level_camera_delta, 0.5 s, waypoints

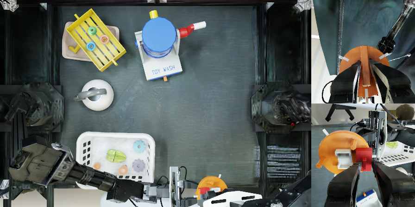R 137 546 -234, -33 91 -25, -94 -33 6, 15. L 154 614 -251, 95 -28 10, -2 26 97, 12. Camera 870, 1 100 1, 100 -1 0

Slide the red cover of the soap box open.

R498497502500500501507 L501500502500499500488
